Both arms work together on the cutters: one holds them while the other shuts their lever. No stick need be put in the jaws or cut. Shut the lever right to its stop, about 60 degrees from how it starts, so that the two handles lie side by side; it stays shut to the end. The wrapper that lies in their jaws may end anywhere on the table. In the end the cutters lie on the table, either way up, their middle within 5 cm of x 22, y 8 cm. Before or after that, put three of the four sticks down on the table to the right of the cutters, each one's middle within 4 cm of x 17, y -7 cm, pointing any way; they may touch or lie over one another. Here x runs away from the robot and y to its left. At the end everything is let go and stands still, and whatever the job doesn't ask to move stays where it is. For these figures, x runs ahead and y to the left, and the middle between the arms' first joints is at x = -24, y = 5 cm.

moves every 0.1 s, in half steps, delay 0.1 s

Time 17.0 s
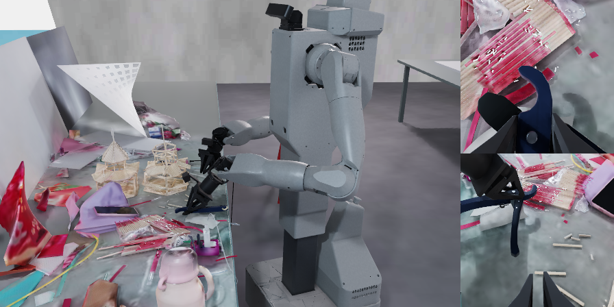C520 R470688712467545417406496535005e570669829 L461704660436576490486501599031e596662623

R500508478501490496500 L512484537503506503490
R498504482501492498500 L508484531
R496502488501494498500 L505484521
R497502490501494498500 L502484518e497498497
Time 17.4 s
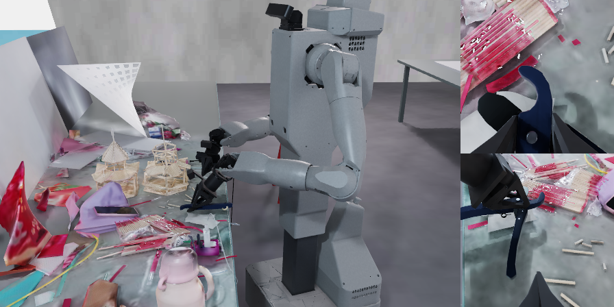C520 R471689708473546415404497529000e565670828 L464703665436576492489500599031e597662623

R499504491501494498500 L503486520e496496494
R499504491499494497500 L499482519503502503490
R497502490 L500480513
R496502492500496500500 L498482506
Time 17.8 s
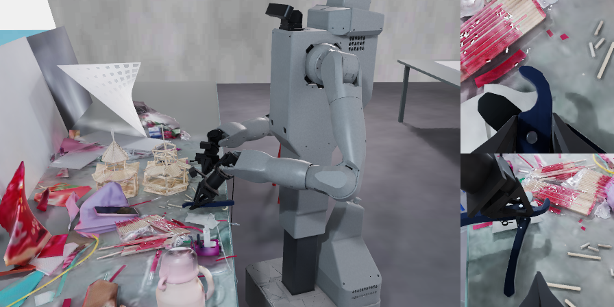C520 R471690706478547414403499525000e562670827 L466703670436577494490500599031e597662623

R500500496 L496486505
L497490503
L495490502
L495490502
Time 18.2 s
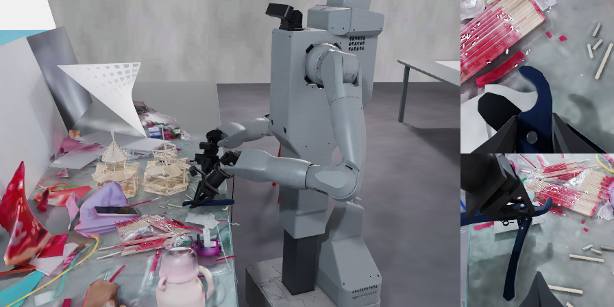C520 R471690705479547414403499523000e561670827 L466702670436576494490500599031e597662623

L495492502
L496494499
L498496499
hold
hold
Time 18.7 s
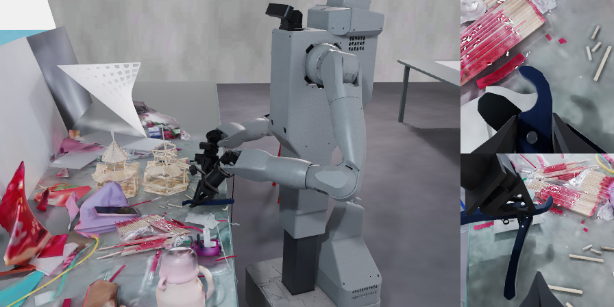C520 R471690705479547414403499523000e561670827 L466701670435576494489499599031e597662623

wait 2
R491528490500496500500
R484554481500492500500
R482562480501494498500
R500554483500492500500
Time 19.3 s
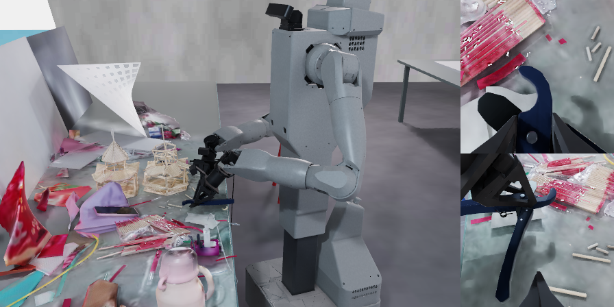C520 R470696704482547413402499520000e559671826 L466701670435576494489499599031e597662623

R524554481497490501500
R553536479497490501500
R568520483498492499500
R567508487498492499500
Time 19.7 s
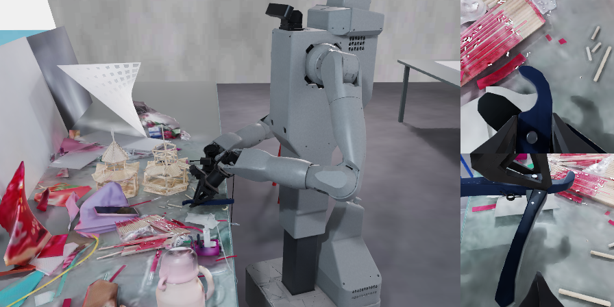C520 R474706700488546412401498513000e558672824 L466701670435576493489499599031e597662623

R565502475496492499500
R563500468496492499500
R558498466496494500500
R555496456496494500500
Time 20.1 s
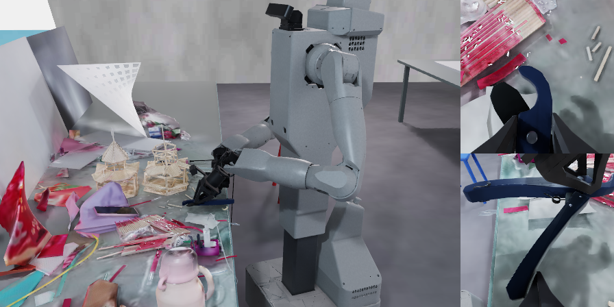C520 R487707696493544411400499508000e563672824 L466701670435576493489500599031e597662623

R546496451496494500500
R539496453496494499500
R523494468
R512494473497496501500
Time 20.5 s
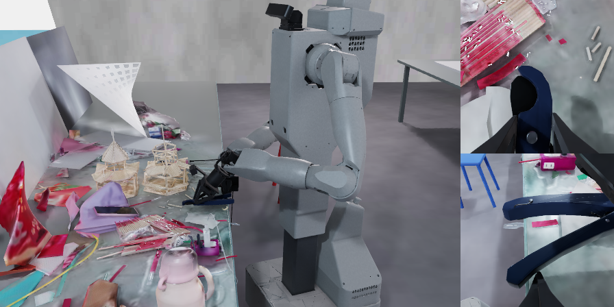C520 R496708688497543410400500503000e566673821 L466701670435576493489499599031e597662623

R512496474
R507496475
R511496476498498499500
R509496482
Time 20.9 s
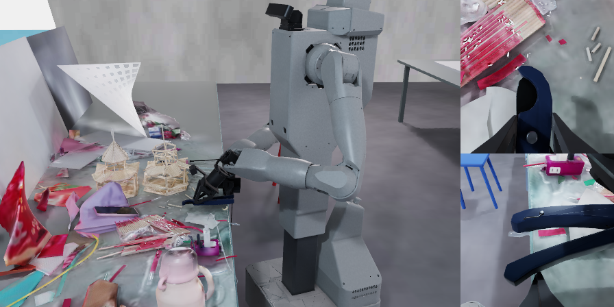C520 R499707683499542409400499501000e565674819 L466700670435576493489499599031e597662623

R506498485
R504498484500498500500
R507498481
R504496482
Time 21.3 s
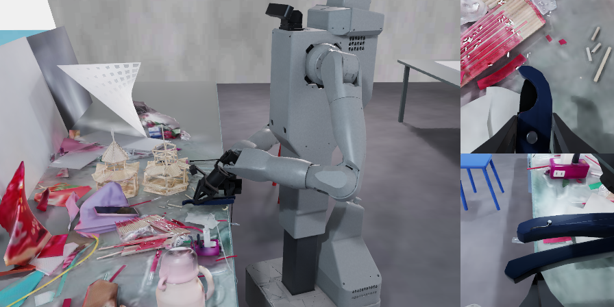C520 R500707680500541409400499500000e565674817 L466701670435576493489499599031e597662623

R502498488498500499500
R501498492
R500498496
hold
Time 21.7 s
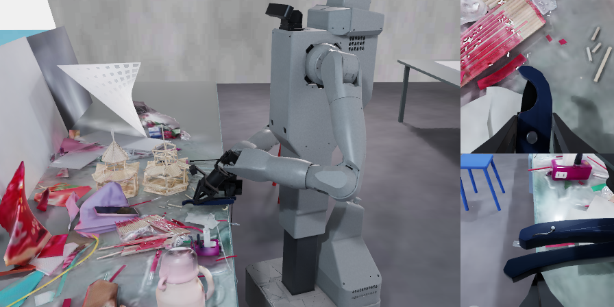C520 R500707679500541409400499499000e565675815 L466701670435576493489499599031e597662623

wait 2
R500492528500504500500 L499502502
R499488559502508501500
R501488577502510501500 L499502504
R504502557504506500500
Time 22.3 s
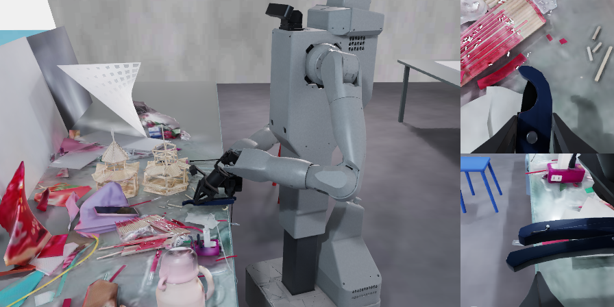C520 R500704684497540408400499503000e567673819 L466701670435576493489500599031e597662624

R502498552503506499514 L497508514503496497490
R495488560503508499507 L495516526506490496490
R487482574503510499505 L492520538508488495490
R497496554504506500500 L494512532507492498490
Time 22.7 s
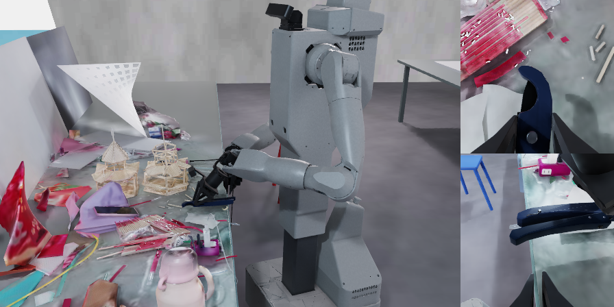C520 R498702695492541409400499508006e572670828 L465703671437577491485499599031e596664626

R496498550503506499507 L497516526507494498490
R492490557503506499507 L496522522508490496490
R484480571503510499505 L495526524507488494490
R491492552503506499500 L497516526508494496490
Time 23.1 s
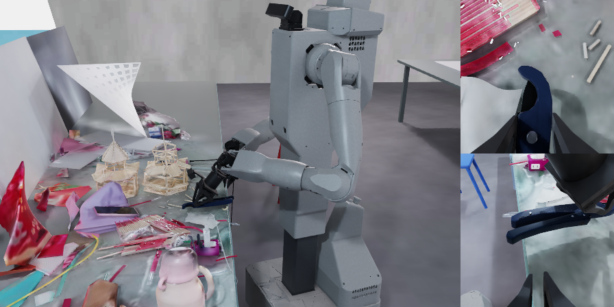C520 R495700706487542410401499513010e575666835 L465707675439579490479496598031e595667633

R494494549503506499508 L498512523507498498490
R494488557503506499507 L500518506e508512524
R483482573503510499500 L500524500503498499490e510512525
R492492550503506499500 L502518505
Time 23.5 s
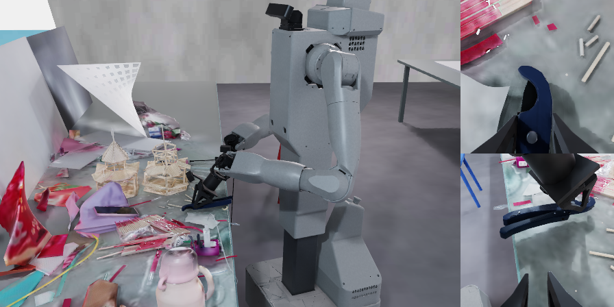C520 R493697715483543411402499518017e577662841 L464709678440580492477493597031e594669637

R496494545503506499508 L503514514
R494488555501506498508 L501512509
R484480571503508499505 L499512504
R493492548503506499500 L499508504
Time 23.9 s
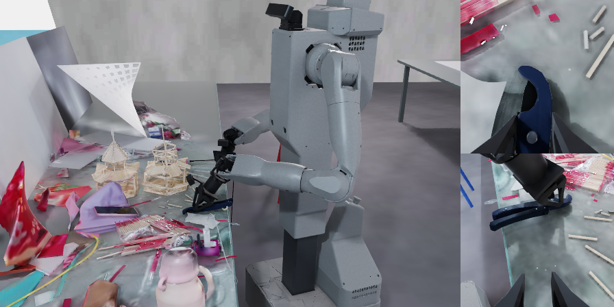C520 R489694726478544413403499524024e580657847 L465713679441581493476492597031e596671639

R497492544501506498508 L499506504e506508517
R492488555501508498508 L499506504e508508520
R486482572503510499500 L500508506
R495492547 L505508510
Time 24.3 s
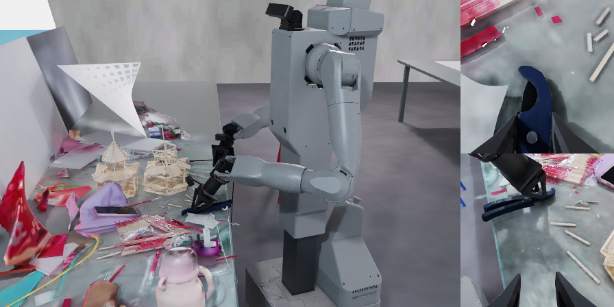C520 R486691738474545415404499529032e584652852 L464714678441580492476492597031e596671641

R497492544503504499507 L502504505
R493486553501506498507 L502504505
R482480570502510501500 L502504505
R494492545 L502504505
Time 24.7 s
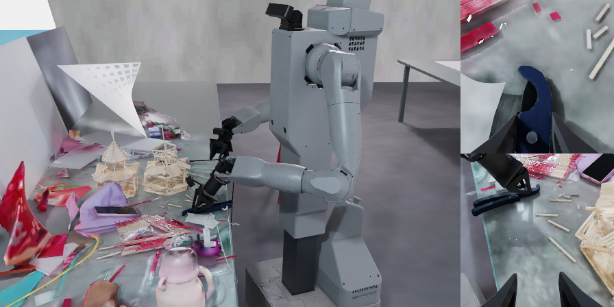C520 R482688749469546417406499534038e587647857 L464715678441580493476491597031e596671641

R505500515 L503504503501500498515e505506515
R510500497 L501502503501500498515e503506514
R503498499 L500502504503500499514
hold
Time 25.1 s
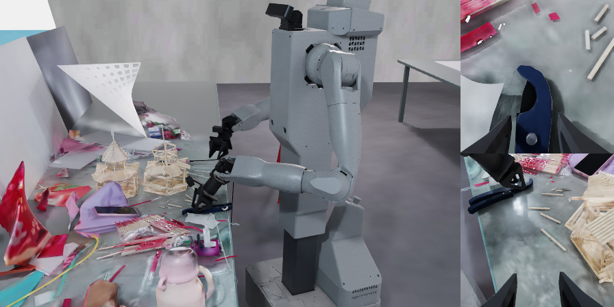C520 R481688755467547418407499537039e589644859 L464714679441580493476491597042e597672643

L501502496
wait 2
L502472501
L502440501500502500500
L497440503
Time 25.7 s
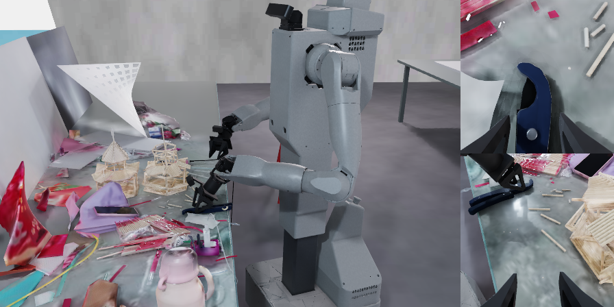C520 R481687755467547418407499537039e589644858 L465712679442581493477491597044e597672643

Re509508488 L494464517499512502500
Re509510486 L494484528496524499500
L491490535496532500500
L490496528494532500500
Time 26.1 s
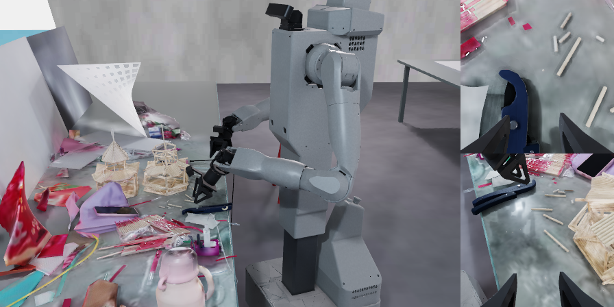C520 R482687754468546417407500536039e590645858 L464706685441581501488490599044e594671640

L489498524491532501495e455462432
L488498527493534502495e444454426
L486498525493536502494e440450426
Re509510486 L481494516490534503500
